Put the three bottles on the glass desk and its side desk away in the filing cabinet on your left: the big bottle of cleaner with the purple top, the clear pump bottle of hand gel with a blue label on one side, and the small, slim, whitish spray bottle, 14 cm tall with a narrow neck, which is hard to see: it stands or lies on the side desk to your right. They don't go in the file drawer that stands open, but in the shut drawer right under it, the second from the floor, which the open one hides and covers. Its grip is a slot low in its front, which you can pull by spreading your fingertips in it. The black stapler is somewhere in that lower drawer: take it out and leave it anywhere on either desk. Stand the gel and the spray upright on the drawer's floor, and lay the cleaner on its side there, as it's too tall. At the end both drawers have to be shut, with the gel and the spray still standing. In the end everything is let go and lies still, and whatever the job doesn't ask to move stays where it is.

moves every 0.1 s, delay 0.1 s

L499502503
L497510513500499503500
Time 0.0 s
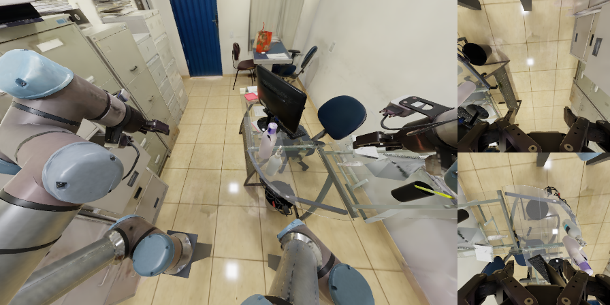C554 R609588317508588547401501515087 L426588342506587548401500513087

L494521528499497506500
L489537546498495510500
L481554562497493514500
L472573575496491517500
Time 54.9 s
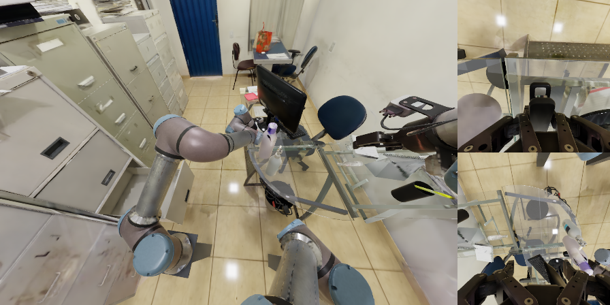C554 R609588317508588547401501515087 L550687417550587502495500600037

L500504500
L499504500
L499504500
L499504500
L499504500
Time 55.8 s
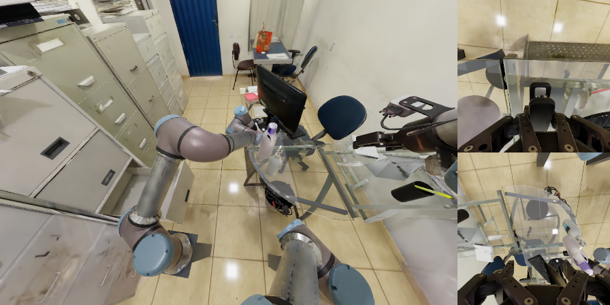C554 R609588317508588547401501515087 L550689417550587502495500600037

L499504500
L499503500
L499503500
L499503500
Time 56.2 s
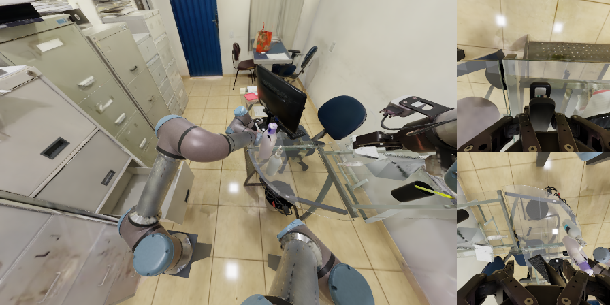C554 R609588317508588547401501515087 L550689417550587502495500600037

L499504500
L499504500
L499504500
L500503500
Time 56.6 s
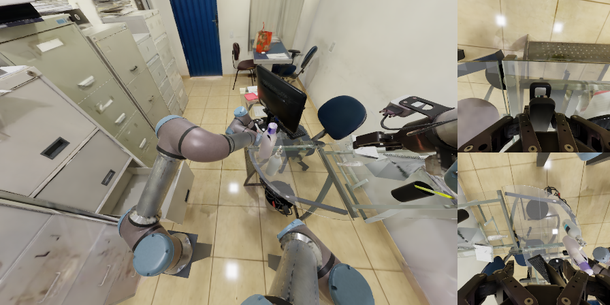C554 R609588317508588547401501515087 L550690417550587502495500600037

L500503500
L499504499
L500500500
hold
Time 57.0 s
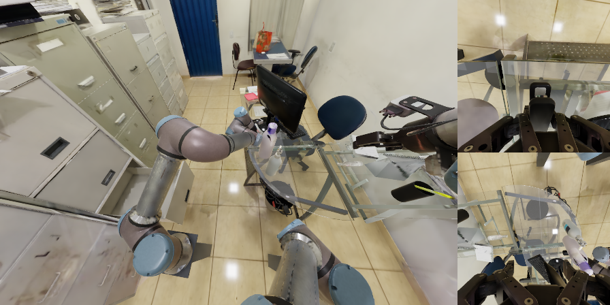C554 R609588317508588547401501515087 L550690417550587503495500600037

L500499500
hold
L500499500500500500533
L500499500500500500533
L500499500500500500533
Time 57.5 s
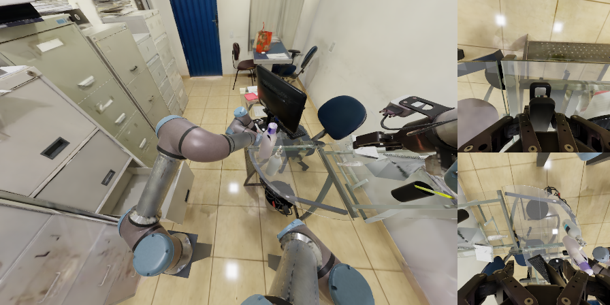C554 R609588317508588547401501515087 L550690417550587502495500600037

L500499500500500500533
L500499500500500500526
L500499500500500500510
hold
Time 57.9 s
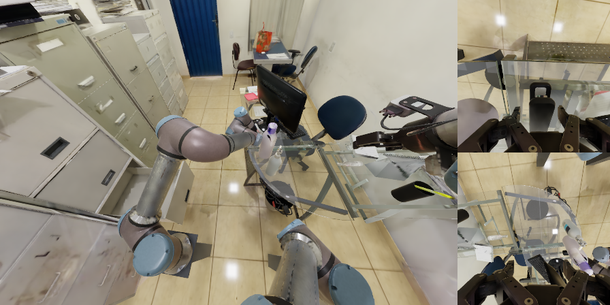C554 R609588317508588547401501515087 L550690417550587502495500600070

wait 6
L496495500
L493490499
L485477499
L477467497
L468452497500500500517
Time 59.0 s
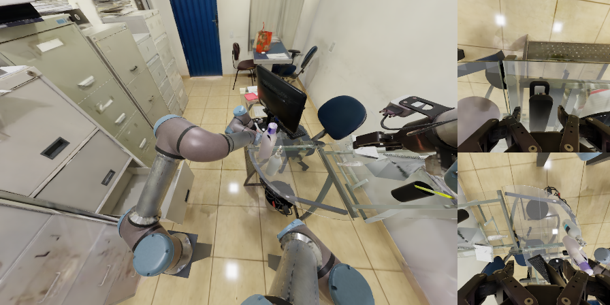C554 R609588317508588547401501515087 L548687417550587503495500600070

L462440496500500499517
L462433491500499492517
L465429485501498485517
L472435480501497478500
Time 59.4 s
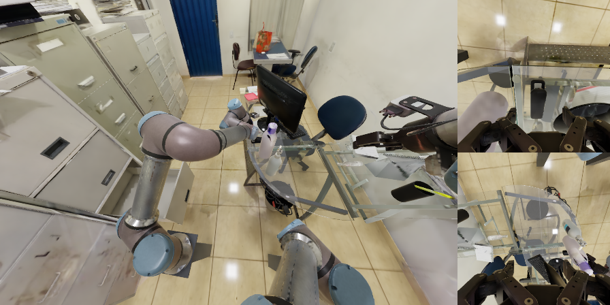C554 R609588317508588547401501515087 L540674416552586503495500600085

L479440476502497473500
L484447474503497470500
L487451473503497469500
L489454472503497468500
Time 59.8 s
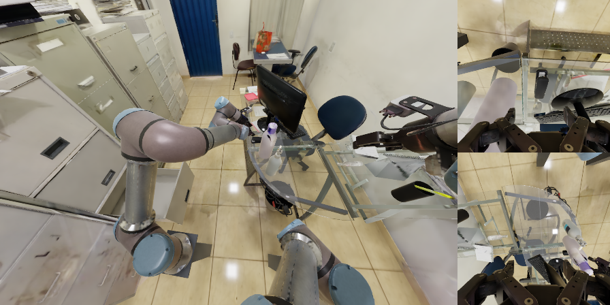C554 R609588317508588547401501515087 L535659411568573506492500600087

L490455471503496468500
L491458472502497469500
L491460473502497470500
L492468478502498476500
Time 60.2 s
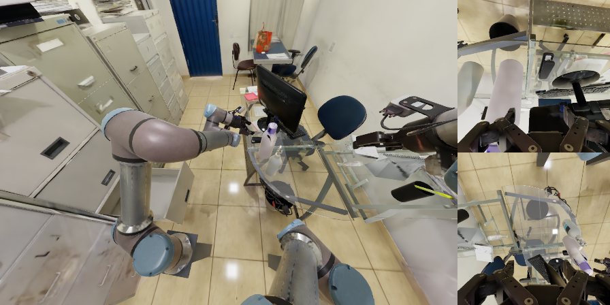C554 R609588317508588547401501515087 L533647405585552510488499599087

L493478482501498481500
L495487488500499488500
L497494492500499493500
L498499496500500497500
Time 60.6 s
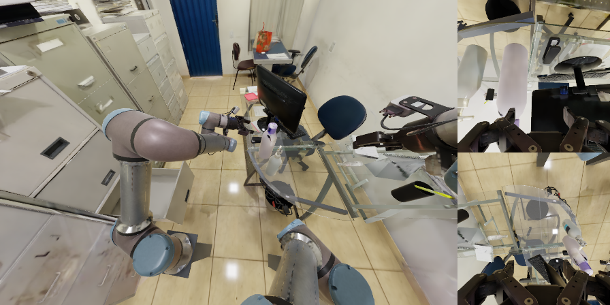C554 R609588317508588547401501515087 L532640401592536512487500599087

L499502498
L499503499
L499504499
L499504499
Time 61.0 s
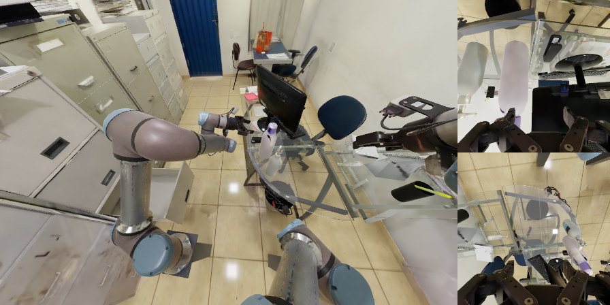C554 R609588317508588547401501515087 L532639400593535513487500599087

L500503499
hold
hold
hold
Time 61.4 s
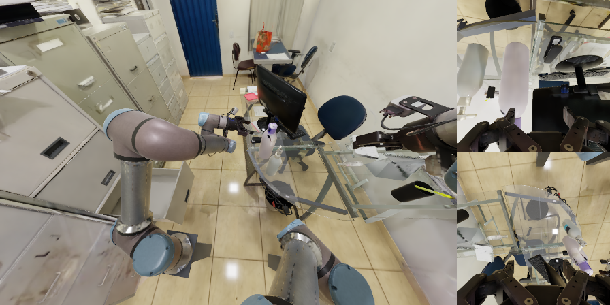C554 R609588317508588547401501515087 L531640400593535512487500599087

hold
L506508490
L517527465
L526543440
L526546432
L520536445
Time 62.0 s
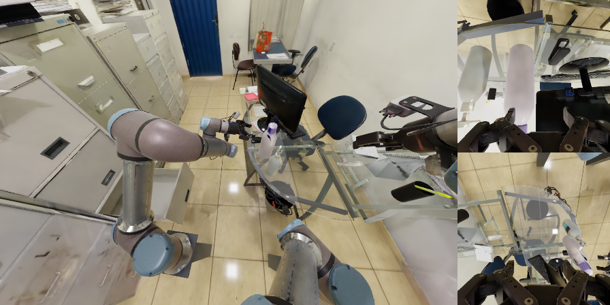C554 R609588317508588547401501515087 L535645393593535513487500599087

L512523462
L507512479
L503505490
L502502495
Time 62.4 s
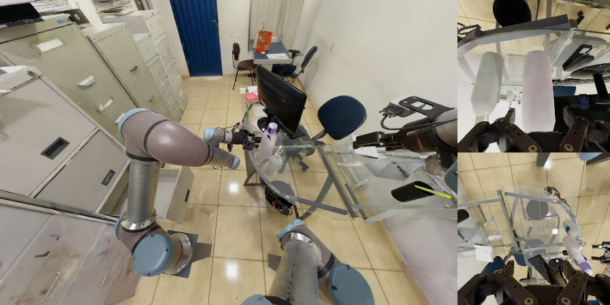C554 R609588317508588547401501515087 L538652383593535513487500599087

L501501498
hold
hold
hold
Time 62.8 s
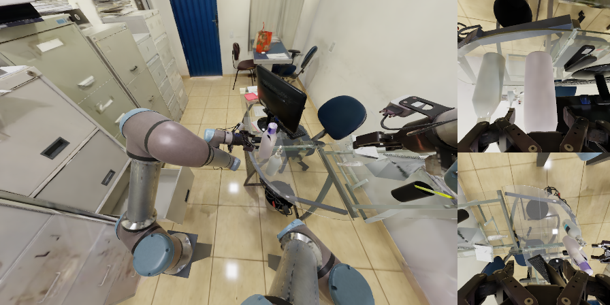C554 R609588317508588547401501515087 L539653382593535512487500599087

hold
L503501503
L507502505
L512503507
L516504509
L519506508
L520507507
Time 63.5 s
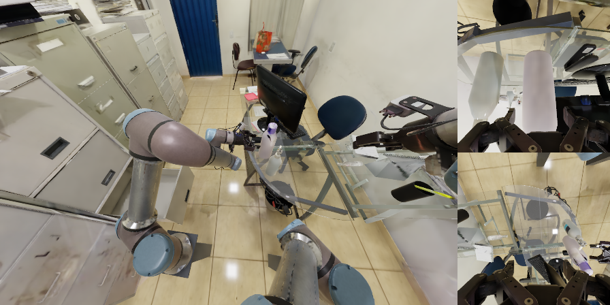C554 R609588317508588547401501515087 L541654383593535512487500599087

L521507505
L522507504
L522507504
L522507504
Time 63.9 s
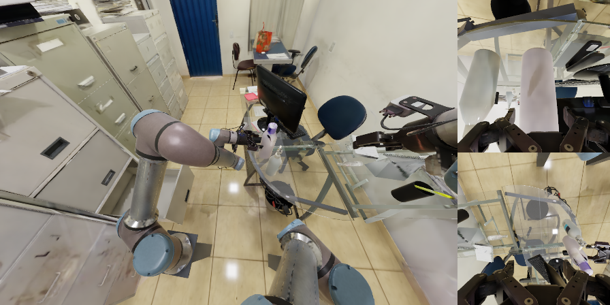C554 R609588317508588547401501515087 L546656384593535512487500599087

L522507504
L522507504
L522508503
L522508503
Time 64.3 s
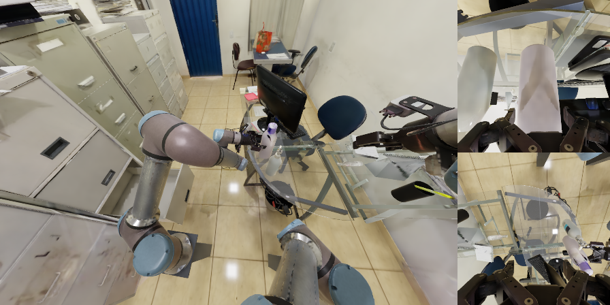C554 R609588317508588547401501515087 L551658385593535512487500599087

L520511503
L518513503
L515515503
L513516502
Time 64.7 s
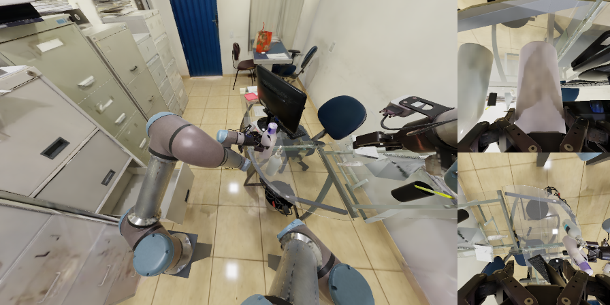C554 R609588317508588547401501515087 L556660386593535512487500599087

L510515502
L509514501
L507512501
L506511501
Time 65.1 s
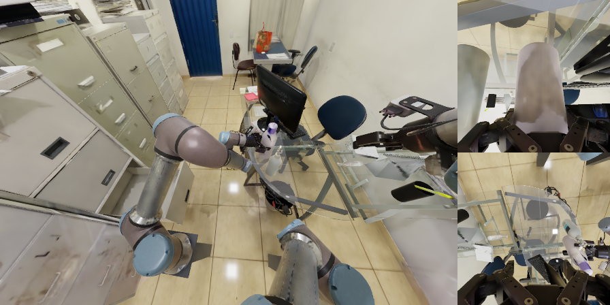C554 R609588317508588547401501515087 L559663386593535512487500599087

L505510501
L504509501
L503507500499499500460
L502505500499499500460
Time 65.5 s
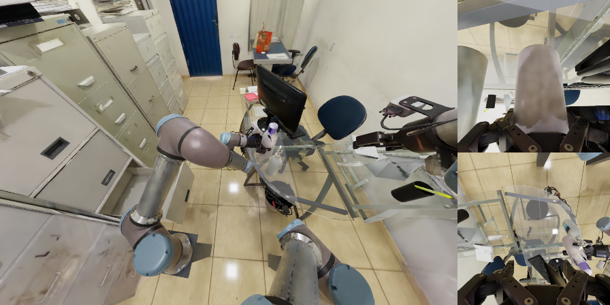C554 R609588317508588547401501515087 L560665386593534513487500599087

L501504500499499500460
L501503500
L500503500500500500460
L500503500500500500460
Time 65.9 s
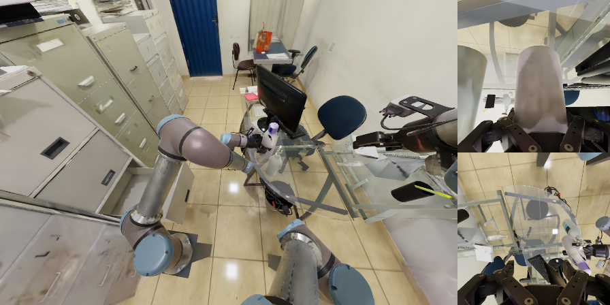C554 R609588317508588547401501515087 L560666387593534513486500599081

L500503500500500500460
L500503500500500501460
L500503500
L500503500
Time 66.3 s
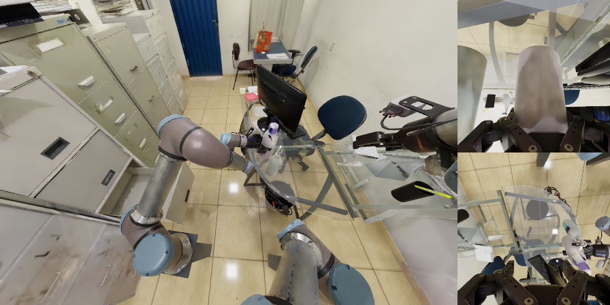C554 R609588317508588547401501515087 L560666386593534513486500599081

L500503500
L500503500
L499497500
L499493500
L499478500
L499464500
L496445495
L492428492
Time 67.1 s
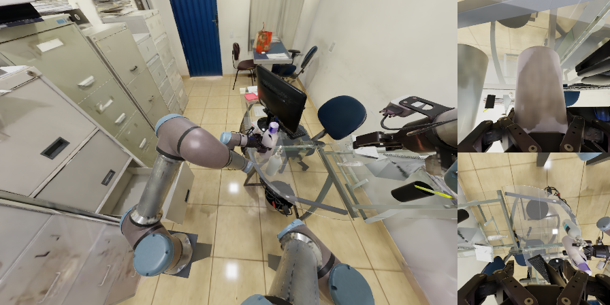C554 R609588317508588547401501515087 L560663386593535513486501599081

L486422485
L481419479
L478424477
L477429476
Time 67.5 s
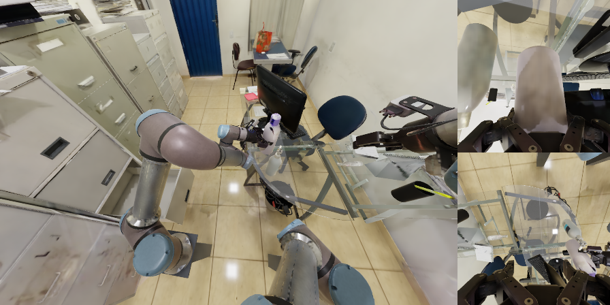C554 R609588317508588547401501515087 L558647383593535513486501599081

L480443480
L484455484
L489469490
L493479494
